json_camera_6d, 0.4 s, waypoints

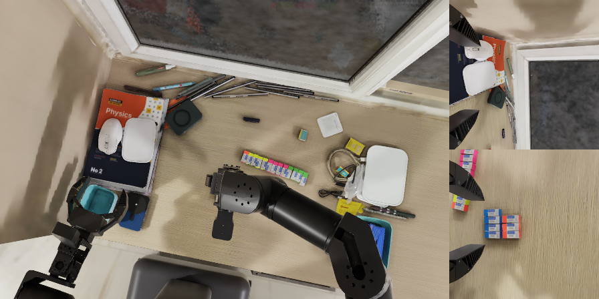R 11 90 1122, 3 1 100, -99 -14 3, 70. L -296 77 1032, 34 -86 38, 94 34 -7, 94. Camera 1178, 0 -13 -99
{"right": {"position": [0.011, 0.090, 1.122], "rotation": [-0.143, 0.990, -0.002, -0.989, -0.143, 0.027], "gripper": 0.070}, "left": {"position": [-0.296, 0.077, 1.032], "rotation": [0.072, -0.379, -0.923, 0.939, 0.337, -0.065], "gripper": 0.094}}

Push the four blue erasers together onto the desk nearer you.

{"right": {"position": [0.011, 0.088, 1.113], "rotation": [-0.140, 0.990, 0.004, -0.990, -0.140, 0.023], "gripper": 0.071}, "left": {"position": [-0.296, 0.077, 1.032], "rotation": [0.072, -0.379, -0.923, 0.939, 0.337, -0.065], "gripper": 0.094}}
